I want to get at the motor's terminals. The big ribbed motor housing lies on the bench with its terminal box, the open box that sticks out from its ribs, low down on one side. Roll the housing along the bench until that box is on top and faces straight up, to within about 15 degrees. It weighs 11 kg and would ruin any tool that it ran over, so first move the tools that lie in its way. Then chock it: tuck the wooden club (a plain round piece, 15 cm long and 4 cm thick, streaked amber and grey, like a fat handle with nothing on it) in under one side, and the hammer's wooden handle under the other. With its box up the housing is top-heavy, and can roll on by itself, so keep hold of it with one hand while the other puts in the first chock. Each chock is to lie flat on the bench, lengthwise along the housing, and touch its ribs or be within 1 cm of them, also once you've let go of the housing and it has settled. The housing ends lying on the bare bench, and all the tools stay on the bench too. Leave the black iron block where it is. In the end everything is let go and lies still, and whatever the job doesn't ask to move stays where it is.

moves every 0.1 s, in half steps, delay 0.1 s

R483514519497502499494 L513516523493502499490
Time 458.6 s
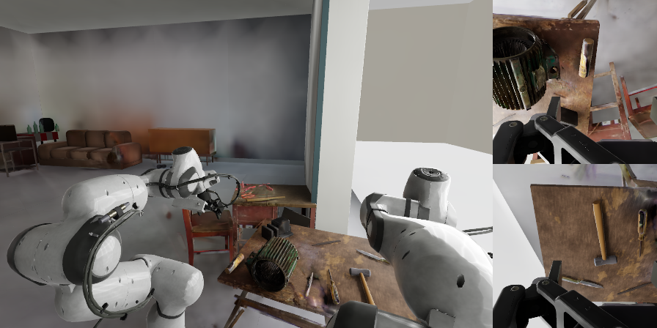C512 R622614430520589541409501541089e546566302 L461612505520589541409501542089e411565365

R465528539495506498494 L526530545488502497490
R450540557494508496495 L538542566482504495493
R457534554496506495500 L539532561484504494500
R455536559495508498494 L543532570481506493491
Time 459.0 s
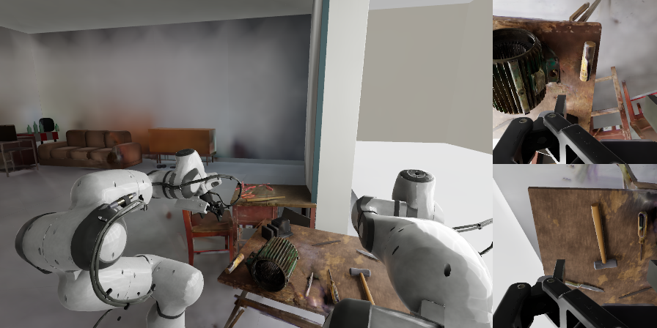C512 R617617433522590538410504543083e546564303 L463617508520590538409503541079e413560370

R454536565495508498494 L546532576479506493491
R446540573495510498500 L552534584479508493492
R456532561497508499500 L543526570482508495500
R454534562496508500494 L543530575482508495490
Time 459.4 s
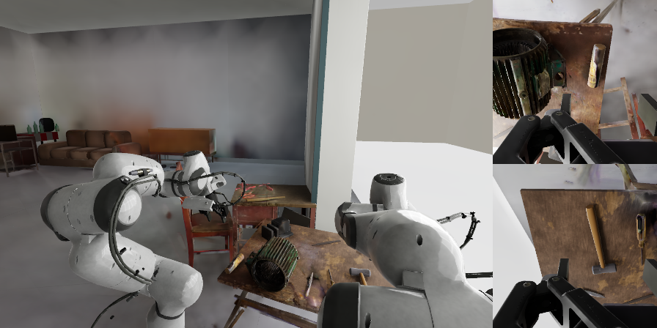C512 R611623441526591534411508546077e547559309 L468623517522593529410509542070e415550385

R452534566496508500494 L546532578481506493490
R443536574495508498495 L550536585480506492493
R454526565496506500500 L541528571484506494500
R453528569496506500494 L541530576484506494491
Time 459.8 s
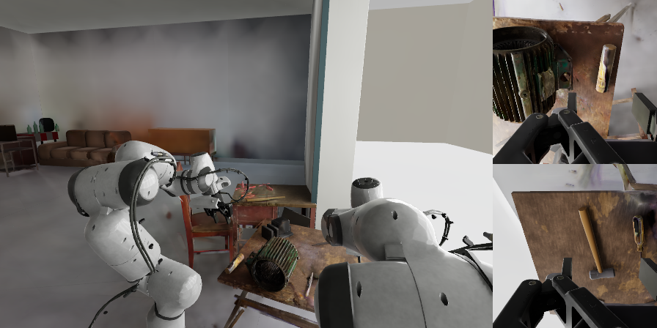C512 R604629448529591530413512548070e547554316 L473628525525595519411515542060e420543401

R453530574495508503494 L545532578481506493490
R450536580494508501500 L547538584480508492492
R462528567496508500500 L538530568484508494500
R467532569494506501495 L537538567480508492493
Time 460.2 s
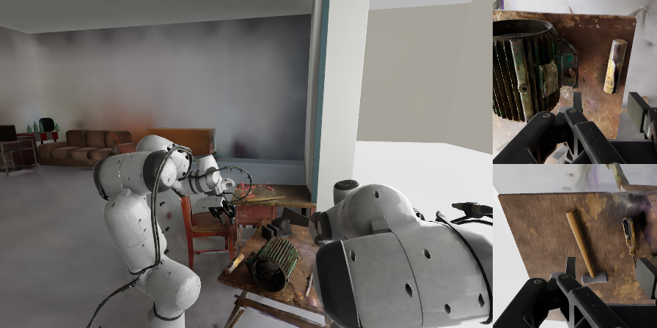C512 R597634455530592527414513550064e549549325 L478634535528595512412521542050e427540416

R469536575494506501495 L538542564478508486493
R464542582492506502500 L541548567475508481494
R474532570495506503500 L531538556482508486500
R474538575495504504500 L527540551483508484500
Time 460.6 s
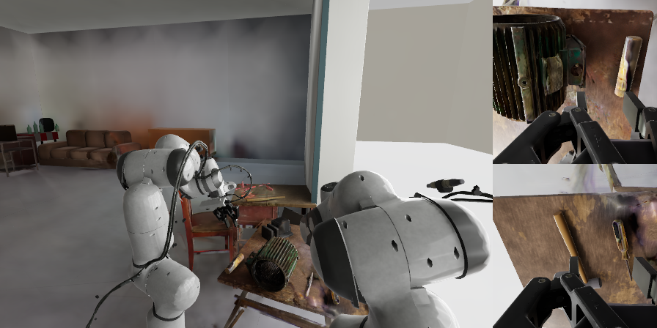C512 R591640463530593523415515551059e550545336 L483641542535594501414531541043e435540431

R476540578494502505500 L527540542481506480500
R470548585494502505500 L526544541481506474500
R477538571495502504500 L517534534486506480500
R478542578495502509492 L513536531487506477495
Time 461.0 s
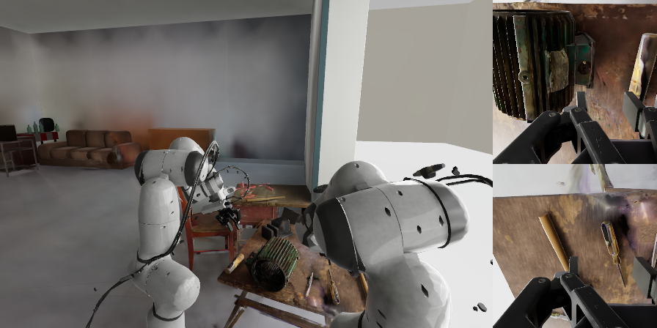C512 R587646471529594519416515551059e555542348 L486649547543590493418543539043e442543442

R477546582494500512492 L511536528485506474495
R475552590494498512494 L512538525485504469500
R481542576496498511500 L506528522489504477500
R480546578495498513500 L505530520490504476500
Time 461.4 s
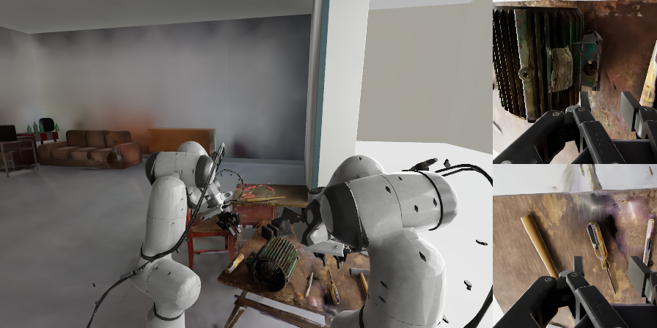C512 R583653479525595516415514550051e561540361 L487655549553583486424555536038e447546451

R484550581494498516500 L508530516489504472500
R482556591495496518500 L507534514487504469500
R486544576496498515500 L504528513490504476500
R485550579497496517494 L505530515491502473500
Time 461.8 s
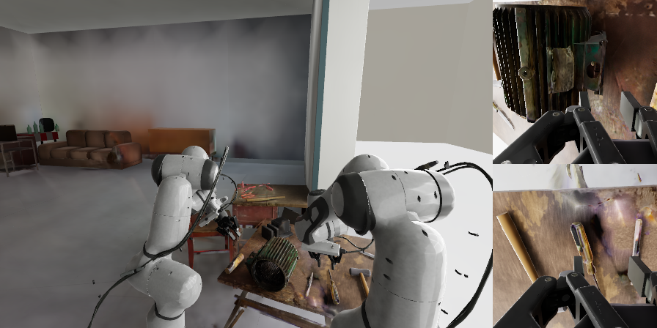C512 R581660488519597514413510548051e571541373 L487661550563575481432565532038e449551459

R486552582495496518494 L510530515491502471500
R485558589496494520500 L511534513489502468500
R490546576496496515500 L506528513492502475500
R493552577497494517500 L507532514491502473500
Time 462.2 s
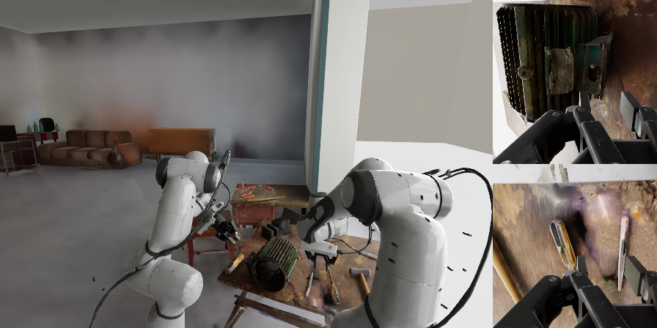C512 R578667496510599511411504545045e580545385 L487666550572566477440575528038e449556466

R494556580495492518500 L511532513490502469500
R493560586493490519500 L512536512488502466500
R496548571495492513500 L509530514491502473500
R495558567494492512500 L522536509493502477500
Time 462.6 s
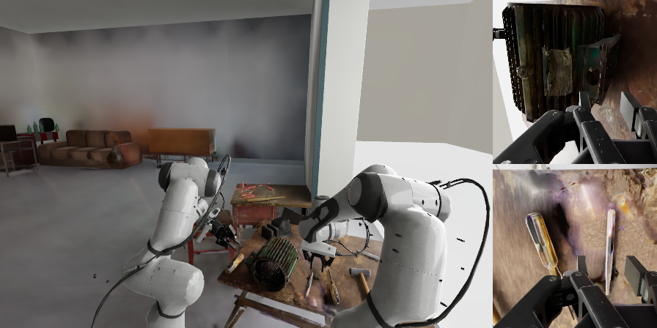C512 R577675505501599510410497543045e588552396 L488672550579555473450584523038e448562474

R494566561494492512500 L542538504495502476500
R492570562494492510500 L553540499495504476500
R493582554495494507500 L542528500496504482500
R494586547495494504500 L525514506498502487500
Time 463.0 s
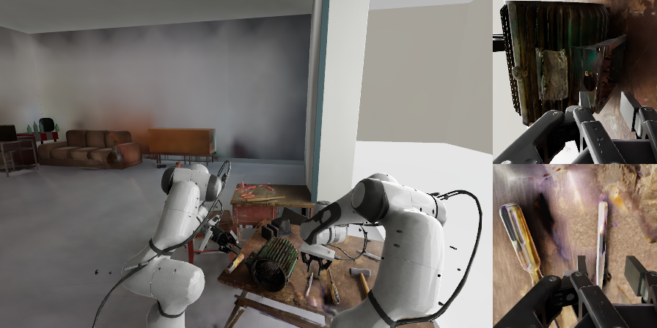C512 R575684512494600508409491541045e594560405 L492679548584546471459589520038e448568480

R497584539497496504500 L510498511500500491500
R499560534 L503488512503500492500
R501548530 L501486511504500494500
R502538528 L503488510502500495500
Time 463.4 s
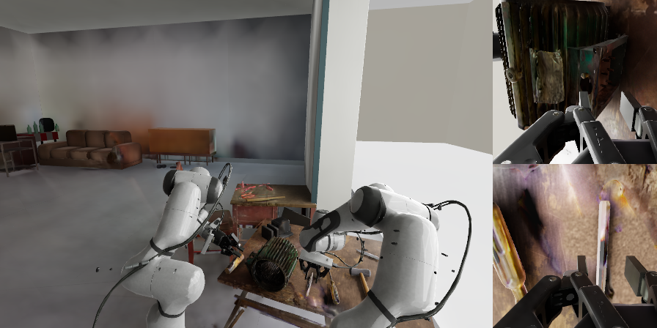C512 R574696515491599505409490540045e597568413 L494681548585544470461590519038e449570482

R502534523 L503490507
R502530521 L504494503
R503526521
R503522521
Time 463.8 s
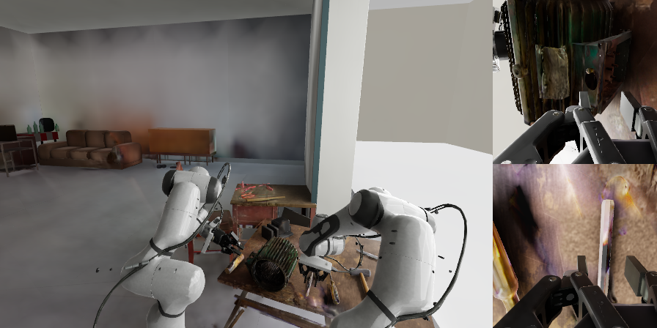C512 R573701515490599505409489539045e598571416 L494679549586542471462591520038e448570482

R505520520
R505520520
R505520520
R505516520
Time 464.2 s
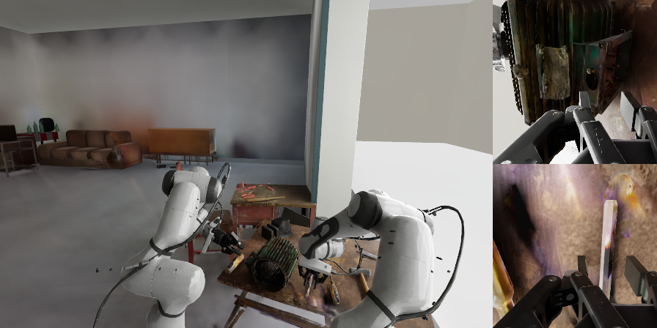C512 R573704516490599505409489539045e598573417 L494679549586542471463591520038e448570482

R504510518
R504506518
R506502517
R506500517
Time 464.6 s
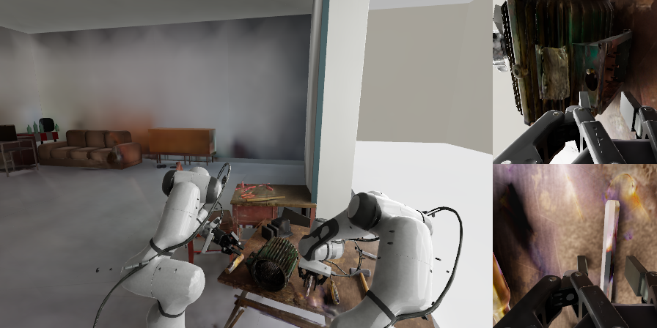C512 R573706516490599505409489539045e598574418 L494680549586542471463591520038e448570482

R506500517
R504500513
R503502510
R503502505
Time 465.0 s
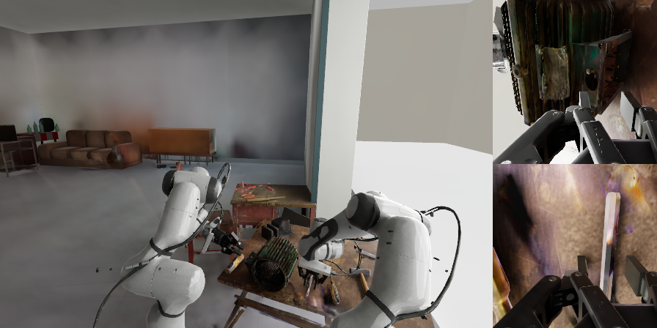C512 R574706518492599506408490539045e597574418 L494680549586542471463591520038e448570482

hold
hold
hold
hold
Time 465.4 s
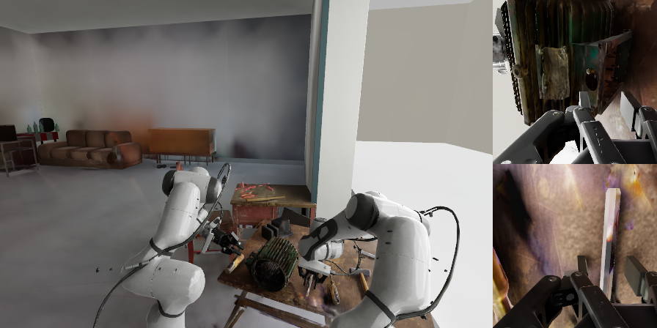C512 R574706518492599506408490539045e597575419 L494680549586542471463591520038e448570482

hold
R496500497500498500460
R496498495500498500460
R494498496500498500460
R493500495500498500469
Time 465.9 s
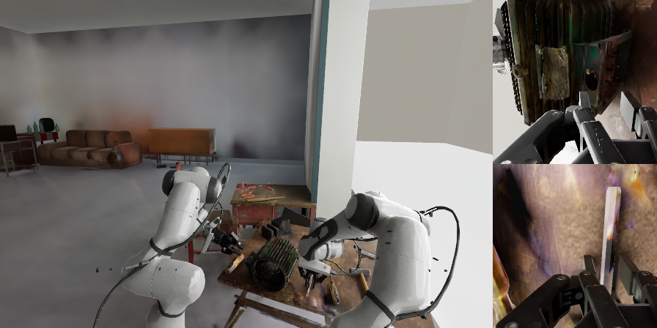C512 R574706518492599506408490539027e597574419 L494680549586542471463591520038e448570482

R495500494498498501479
R495500494498500501487
R495500494498500501487
R495500494498500501487
R500454491
R505408487
R535380472
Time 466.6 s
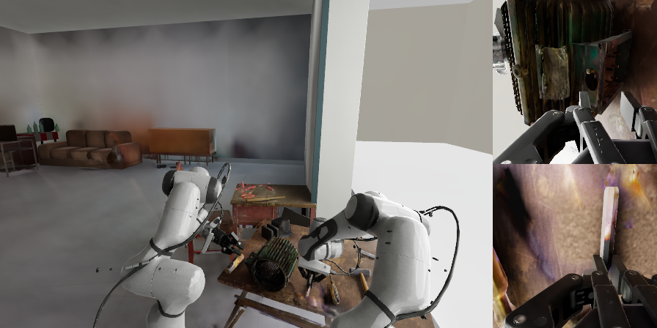C512 R573705519492599507408490539013e597573418 L494680549586542471463591520038e448570482

R567364454497498499490
R592394438
R602432426496494500490
R597464424496494500490
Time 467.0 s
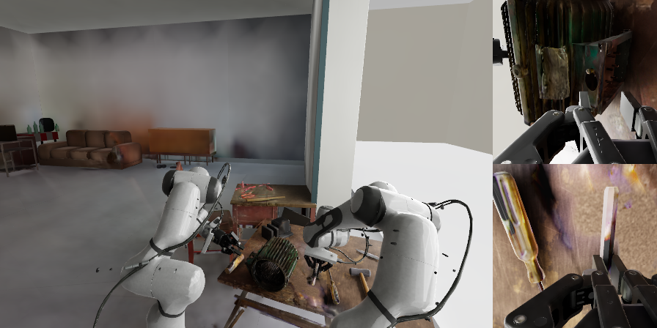C512 R582690518493599508409490539013e598566411 L494680549586542471463591520038e448570482

R563482436495494503490
R557486444496494502490
R559484447497494504490
R571480445499494503490
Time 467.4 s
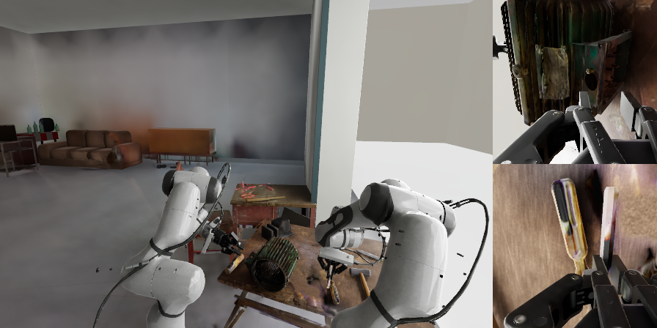C512 R595689511493600506408491538013e601562406 L494680549586542471463591520038e448570482

R558478454
R563478452
R563478452
R573478449501494502490
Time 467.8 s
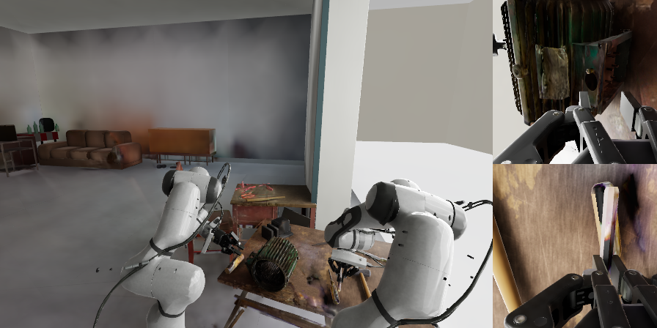C512 R605689506493600505408491537013e604561402 L494680549586542471463591520038e448570482

R559478456
R563480456
R567480454
R576480450
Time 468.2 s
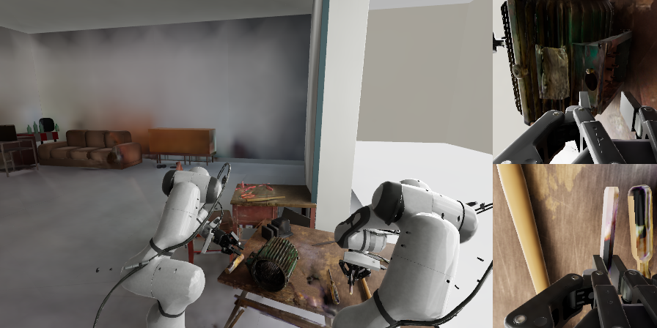C512 R616689501492600505407491536013e606560399 L494680549586542471463591520038e448570482

R560482458
R565482455500496500490
R567482454
R578480449500494500490
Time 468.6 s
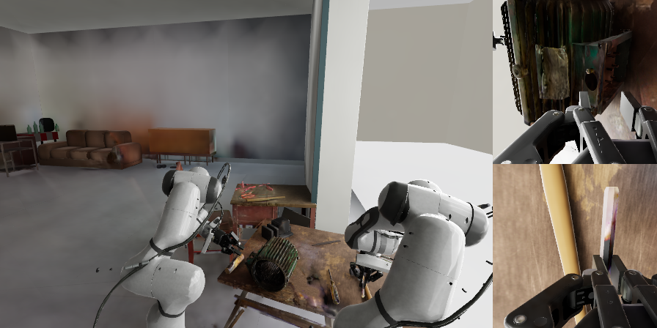C512 R626689496492600506407491536013e609559396 L494680549586542471463591520038e448570482

R561480455
R564480453
R566482453
R575482448499494503490
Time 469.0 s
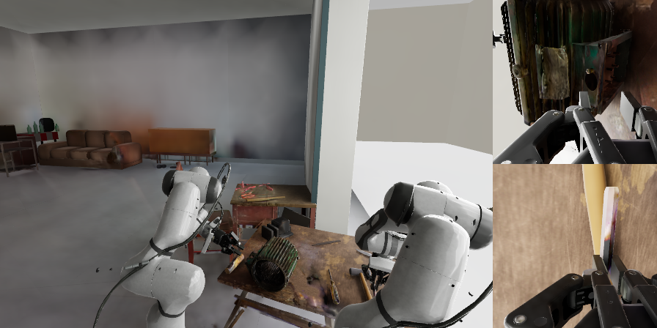C512 R637689492493600506407491535013e611559393 L494680549586542471463591520038e448570482

R561480455
R558500459
R553518463
R552532466
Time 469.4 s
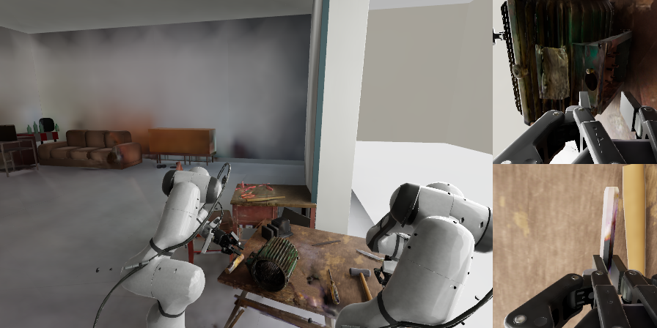C512 R647690486493600506406491534013e614559391 L494680549586542471463591520038e448570482

R540528476
R527536491
R517536503
R511538510
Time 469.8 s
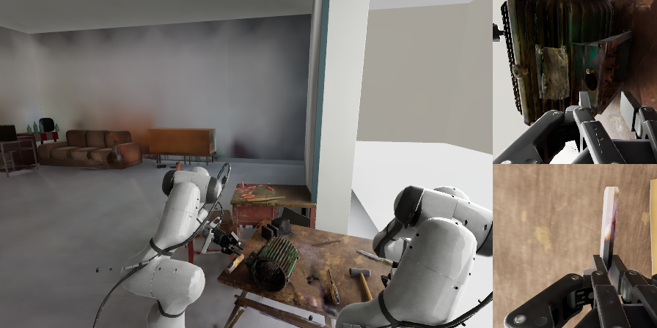C512 R652695481492600504406491534013e616561391 L494680549586542471463591520038e448570482

R511536510504496498490
R511530510504496498490
R511522510
R513516509
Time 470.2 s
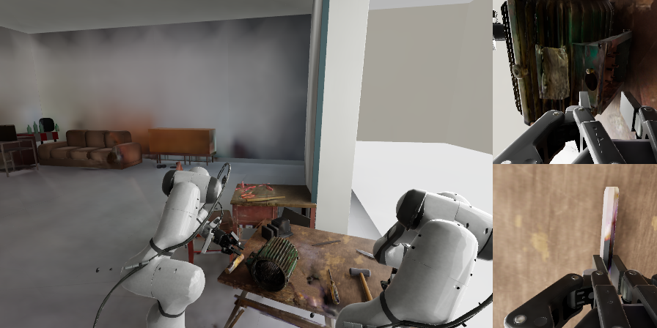C512 R651701481491599505406490534013e619564393 L494680549586542471463591520038e448570482

R514514511
R514514511
R513514509
R513510509
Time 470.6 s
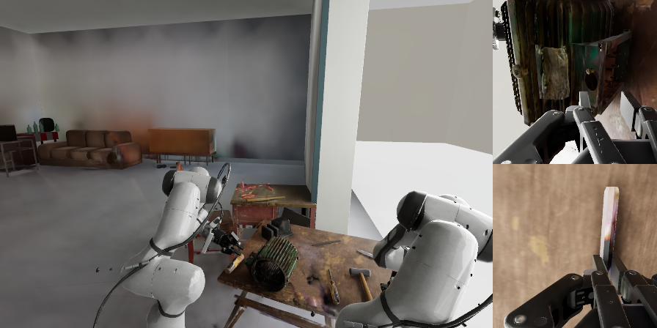C512 R652704481491599505406489534013e620566394 L494680549586542471463591520038e448570482

R513504509
R513498509
R512496507
R512496507
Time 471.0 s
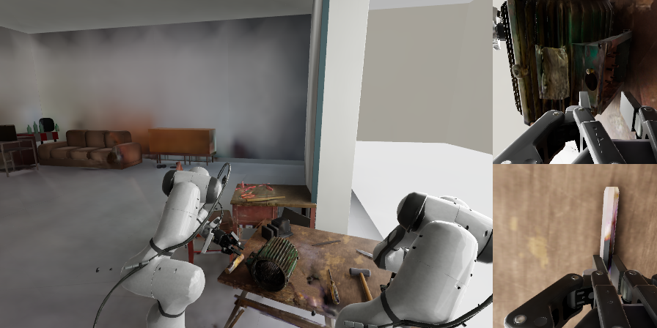C512 R652705481491599505406489533013e620567394 L494680549586542471462591520038e448570482

R510496506
R507498505
R504500503
hold
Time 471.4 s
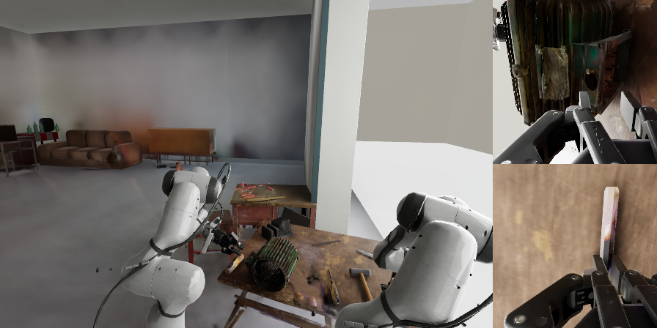C512 R653705482492599506406490533013e620567395 L494680549586542471462591520038e448570482

hold
hold
hold
hold
R500500500500500500527
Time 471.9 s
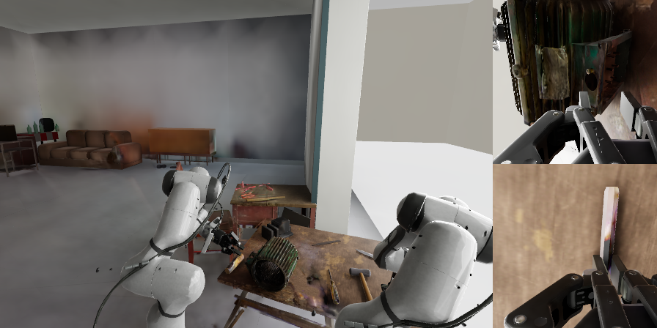C512 R653705482492599506406490532013e621567395 L494680549586542471462591520038e448570482

R500502500500500500527
R500500500500500500527
R499500498500500500518
R497458499498500501508
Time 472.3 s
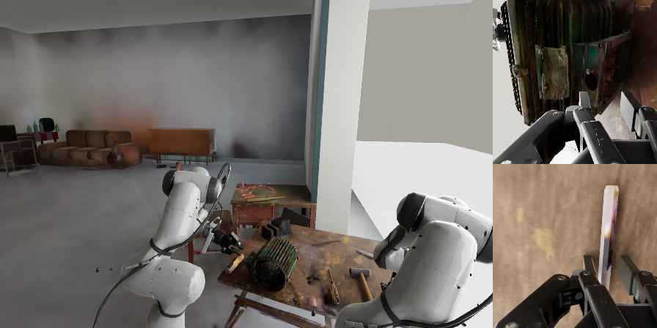C512 R653705483492599506406490532037e620567395 L494680549586542471462591520038e448570482

R497414499
R474384506497498499500
R446366508496496500500
R418394513496494500500
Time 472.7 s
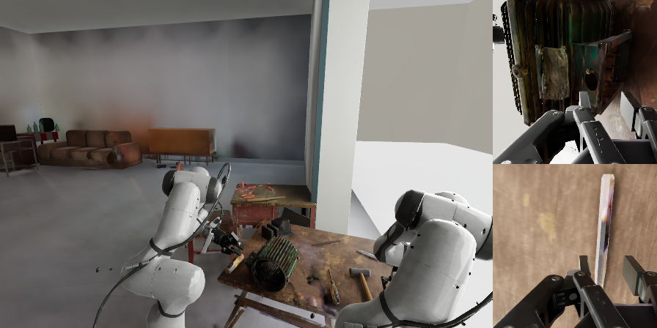C512 R654697485494600507405492531041e618564394 L494680549586542471462591520038e448570482

R399432511494494501500
R393468508494494501500
R390488507492496502506
R393492508493498499506
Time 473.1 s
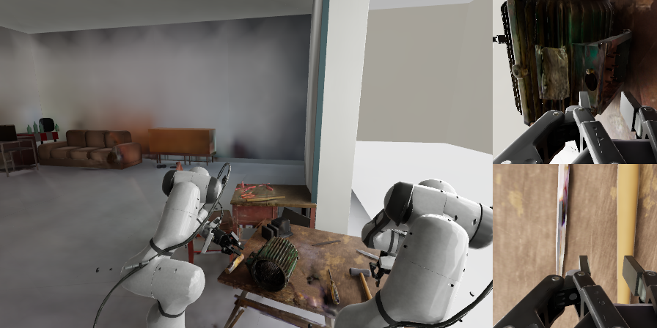C512 R642686492495600507404494526041e610558393 L494680549586542471462591520038e448570482

R401490510493498499505
R403486511494498496500
R405486510493496495500
R409486509493496495500
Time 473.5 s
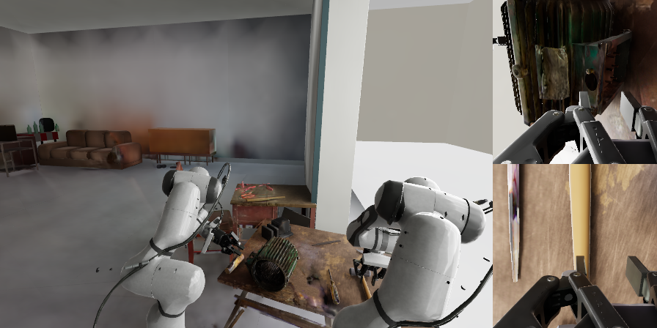C512 R628686497495600506403494522047e605558396 L494680549586542471462591520038e448570482

R409486509493496495505
R410486510492498493505
R414486510492498493500
R416500514492498493500
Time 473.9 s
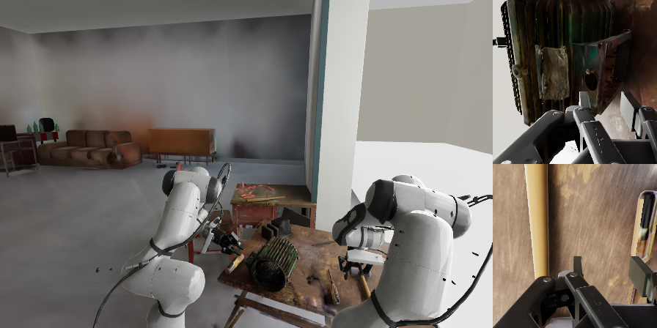C512 R614685502498600505402497518052e601558399 L494680549586542471462591520038e448570482

R419512517493498495500
R434520514493498495500
R456548510492500497500
R477566507492502497500
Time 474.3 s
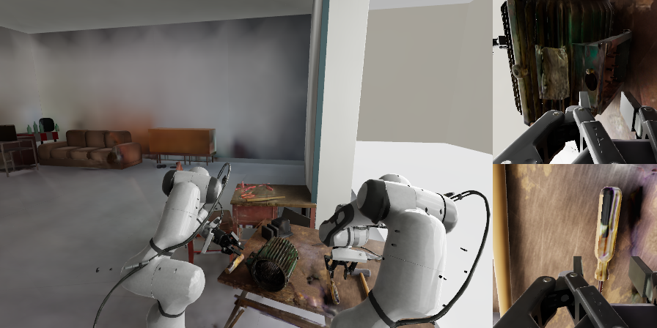C512 R601686506501600505401500514052e597559403 L494680549586542471462591520038e448570482

R491574504495504498500
R498558505
R501550506
R503542505
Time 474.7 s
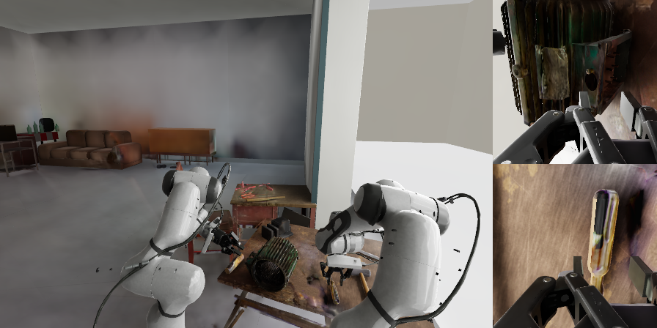C512 R599695506501600502401501513052e598563408 L494680549586542471462591520038e448570482

R502536504
R500532504
R499528503
R499526503
